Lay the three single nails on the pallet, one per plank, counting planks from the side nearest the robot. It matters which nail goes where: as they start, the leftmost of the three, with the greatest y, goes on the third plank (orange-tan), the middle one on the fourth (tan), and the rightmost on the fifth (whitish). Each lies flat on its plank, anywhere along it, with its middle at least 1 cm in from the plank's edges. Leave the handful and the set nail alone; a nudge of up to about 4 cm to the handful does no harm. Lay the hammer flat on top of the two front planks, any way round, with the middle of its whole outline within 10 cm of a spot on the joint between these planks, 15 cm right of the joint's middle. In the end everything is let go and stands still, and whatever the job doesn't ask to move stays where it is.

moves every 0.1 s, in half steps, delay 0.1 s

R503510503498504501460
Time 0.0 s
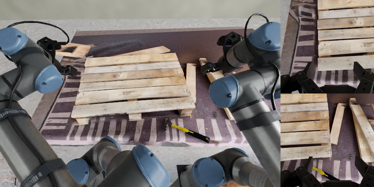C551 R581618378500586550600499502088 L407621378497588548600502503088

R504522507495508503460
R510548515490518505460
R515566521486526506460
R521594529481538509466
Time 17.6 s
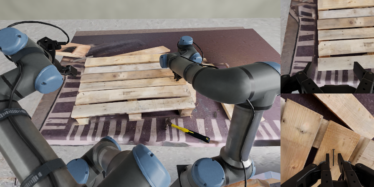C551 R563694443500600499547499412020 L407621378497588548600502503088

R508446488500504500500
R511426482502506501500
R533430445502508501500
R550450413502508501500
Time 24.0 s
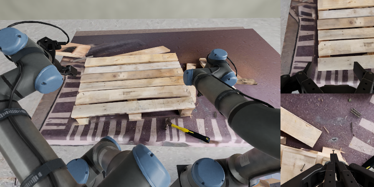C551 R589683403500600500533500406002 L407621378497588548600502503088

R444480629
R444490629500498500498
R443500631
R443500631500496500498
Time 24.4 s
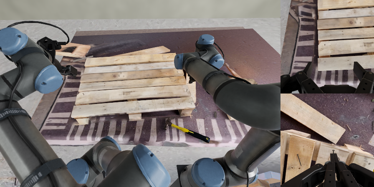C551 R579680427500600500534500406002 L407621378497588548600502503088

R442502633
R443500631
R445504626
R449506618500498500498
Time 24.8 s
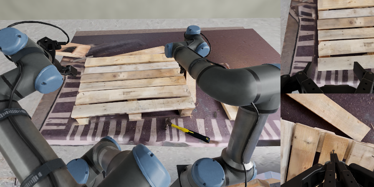C551 R568680452500600500535500406002 L407621378497588548600502503088

R462530589
R473550563
R487562532
R490556520
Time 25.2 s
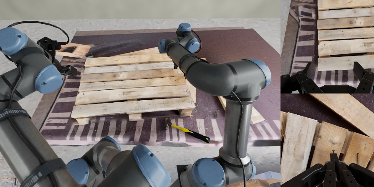C551 R562688465500600500536500407002 L407621378497588548600502503088

R496540505
R499528502
R500512500
R502506501
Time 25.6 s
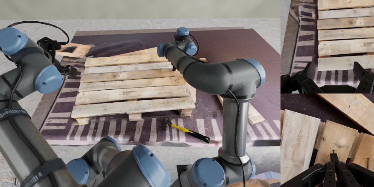C551 R562693466500600500536500407002 L407621378497588548600502503088

R501502498498500499518
R501502498498500499518
R500500500500500500518
R501500502500500500505
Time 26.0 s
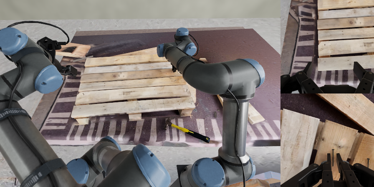C551 R562693466500600500536500407020 L407621378497588548600502503088

hold
hold
hold
hold
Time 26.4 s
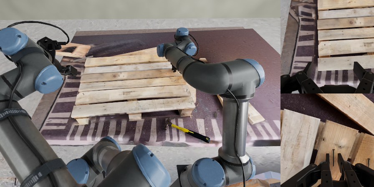C551 R562693466500600500536500407020 L407621378497588548600502503088

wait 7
R502482492
R506466487
R522450459502498501500
R538452434
R558468400
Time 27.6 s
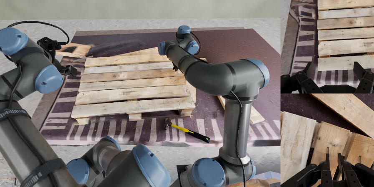C551 R566686459500600500537500407020 L407621378497588548600502503088

R564486387500498500500
R572496375
R569496376500496500500
R572498375
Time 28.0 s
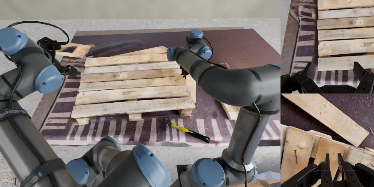C551 R578685438500600499538500408020 L407621378497588548600502503088

R571500377
R571510377502498501500
R569520378
R565534384500496500500
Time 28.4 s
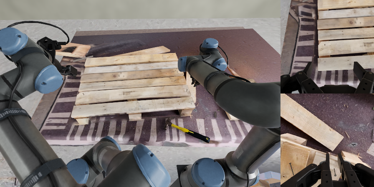C551 R591687415500600500540500408020 L407621378497588548600502503088

R564544389
R559556398
R555564404502498501500
R548574414
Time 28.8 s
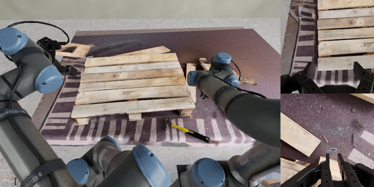C551 R603697395500600500541500409020 L407621378497588548600502503088

R544578419500496500500
R536568435
R530556448
R517534470
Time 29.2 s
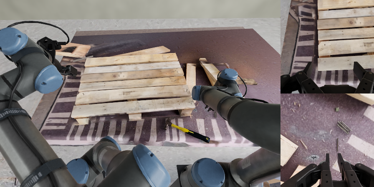C551 R610709383500600500543500410020 L407621378497588548600502503088

R509522482
R502506494
R501504496
hold
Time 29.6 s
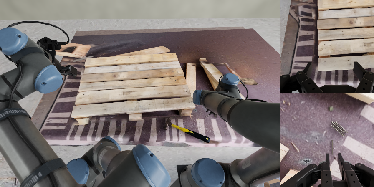C551 R611712381500600499543500410020 L407621378497588548600502503088

hold
R504510501
R508520502
R513536504
R513544504
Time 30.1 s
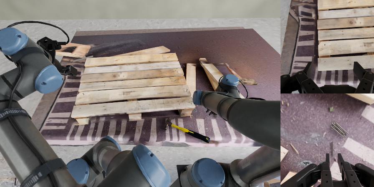C551 R612715381500600500543500410020 L407621378497588548600502503088

R510544503
R504536501
R502522501
R500512500
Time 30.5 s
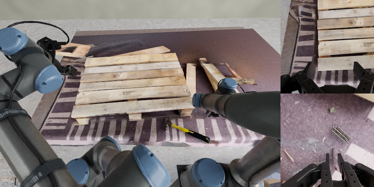C551 R613722382500600500543500410020 L407621378497588548600502503088

R501506498
R501504498
R500504500
R500504500
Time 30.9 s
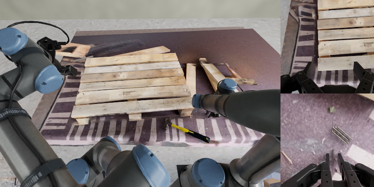C551 R613723382500600499543500410020 L407621378497588548600502503088

hold
hold
R500502500502500501480
R500502500502500501480
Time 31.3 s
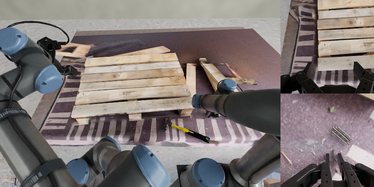C551 R614723382500600500543500410011 L407621378497588548600502503088

R498500499500500500481
hold
hold
R500500500
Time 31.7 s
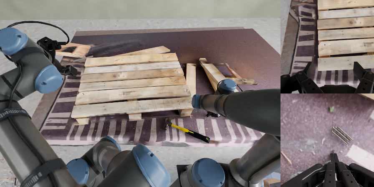C551 R613723382500600500543500410002 L407621378497588548600502503088

R500492500
R500484500
R499466502
R499454502
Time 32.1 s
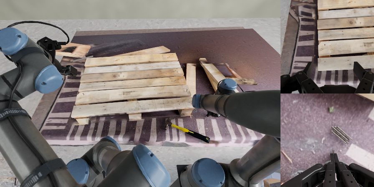C551 R613721381500600499543500410002 L407621378497588548600502503088

R499452502
R499458502
R499476502
R499488502
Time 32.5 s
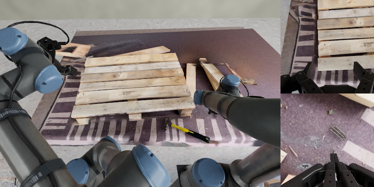C551 R613713382500600500543500410002 L407621378497588548600502503088

hold
hold
R496490507500496500498
R494482515500494500499
R485462531502488501499
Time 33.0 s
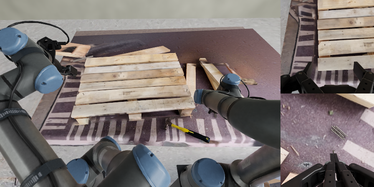C551 R613711383500600500544500410002 L407621378497588548600502503088

R479448542502484501498
R469428562500476500498
R464418575500472500498
R455418591500470500499
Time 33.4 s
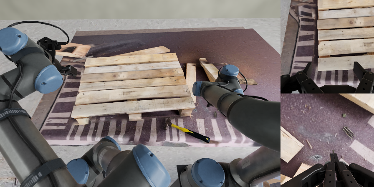C551 R608699393500600500556500417002 L407621378497588548600502503088

R449426596500468500498
R444440607500468500498
R443450610500468500499
R441470616500470500498
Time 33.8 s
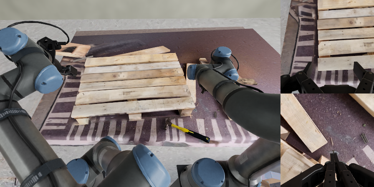C551 R598687412500600500571501430002 L407621378497588548600502503088

R441480618498468499498
R440494620498468499498
R440498620500468500498
R438504619500468500498
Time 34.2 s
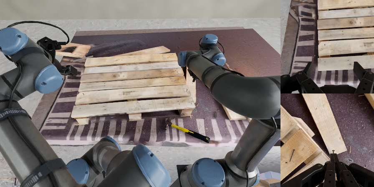C551 R587684434500600500584500446002 L407621378497588548600502503088

R438502619500468500498
R438502619500468500498
R440504620500468500498
R438504619500468500498
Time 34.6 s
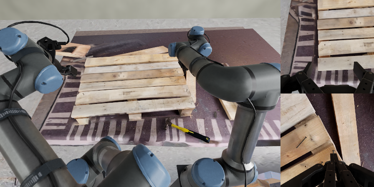C551 R575684457500600500593501464002 L407621378497588548600502503088

R438504621498468499498
R441504616498470499498
R444508613498470499498
R455524589500480500498
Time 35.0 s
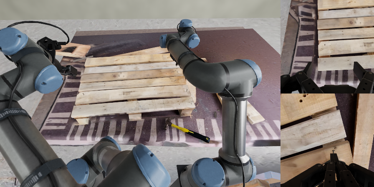C551 R564684479500600500598500483002 L407621378497588548600502503088

R463538570500486500499
R479548538
R488548521
R498536506
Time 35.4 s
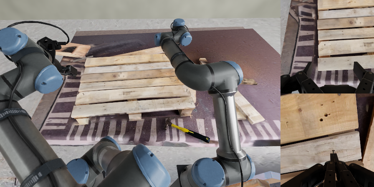C551 R560691488500600500599500489002 L407621378497588548600502503088

R499526502
R500514500
R500510500
R500506500500500500518
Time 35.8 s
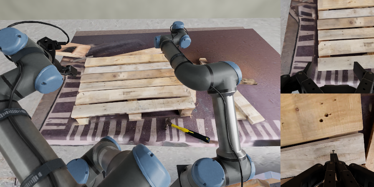C551 R559694488500600500599500489002 L407621378497588548600502503088

R500504500500500500519
R500504500500500500518
R500500500500500500506
hold
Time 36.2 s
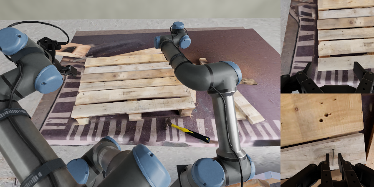C551 R559694488500600500599500489020 L407621378497588548600502503088

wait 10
R501490498500498500500
R501478496500494500500
R501448488500486500500
R501428482500482500500
R503432440500474500526
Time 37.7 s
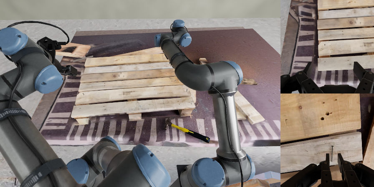C551 R560687486500600500600500496020 L407621378497588548600502503088

R505452406500470500526
R506476373502466501526
R507488369502466501512
R507498362502466501500
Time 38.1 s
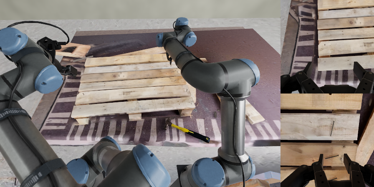C551 R561681466500600500599500516047 L407621378497588548600502503087

R506498364500464500500
R506498364500464500500
R508498365500464500500
R508498365500466500500
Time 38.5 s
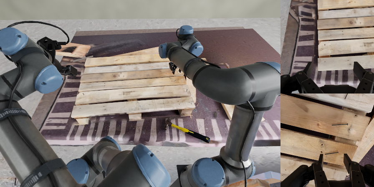C551 R562680441500600500593500538046 L407621378497588548600502503087

R506500364500466500500
R506500364500466500500
R507500362502464501500
R508498365502464501500
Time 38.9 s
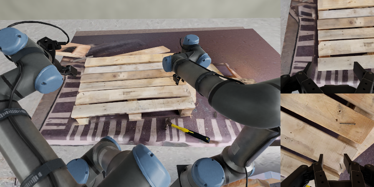C551 R564681412500600500580500559046 L407621378497588548600502503087

R506498364502466501500
R506500364500466500500
R507500362500466500500
R509500363500464500500
